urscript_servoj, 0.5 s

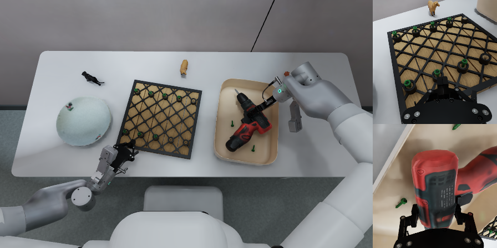R joints 103 46 -127 -66 -102 -59 -49, 468 -302 80, -8 32 -94, -50 81 32, 58. L joints -63 84 126 -126 -50 -28 30, 341 190 76, 82 -48 -31, -50 -86 0, 0. Camera 138 -9 909, 32 -1 -95, 0 -100 1
servoj([1.7982, 0.7946, -2.2136, -1.1479, -1.7868, -1.0284, -0.8634]) # right
rq_move(46) # right
servoj([-1.0931, 1.4632, 2.2034, -2.2037, -0.8668, -0.4900, 0.5167]) # left
rq_move(255) # left

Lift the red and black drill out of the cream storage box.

servoj([1.9384, 1.1662, -2.1369, -1.3506, -1.1531, -1.0667, -0.2459]) # right
rq_move(195) # right
